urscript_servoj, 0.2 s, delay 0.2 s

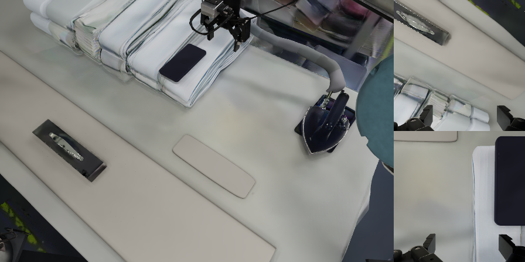R joints 116 -51 56 -95 -90 58, 623 -72 200, 0 0 -100, 54 84 0, 87. L joints 72 -126 112 -104 -81 -15, 380 582 430, 49 1 -87, -1 100 1, 88. Camera 20 -53 686, 51 7 -85, 7 -100 -4
servoj([2.0161, -0.8885, 0.9850, -1.6613, -1.5667, 1.0153]) # right
rq_move(2) # right
servoj([1.2602, -2.1963, 1.9498, -1.8158, -1.4150, -0.2692]) # left
rq_move(0) # left

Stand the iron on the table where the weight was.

servoj([1.8028, -1.1669, 1.4513, -1.8485, -1.5678, 0.7898]) # right
rq_move(0) # right
